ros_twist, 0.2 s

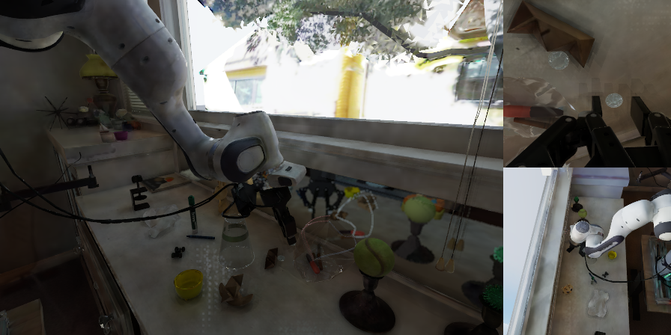R 663 -69 29, 26 -16 -95, 50 87 -1, 34. Camera 208 -444 396, 63 72 -28, 75 -66 -2

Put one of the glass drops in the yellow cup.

twist: {linear: {x: -0.003, y: -0.002, z: -0.013}, angular: {x: 0.00, y: 0.00, z: 0.00}}
gripper: {position: 0.034}
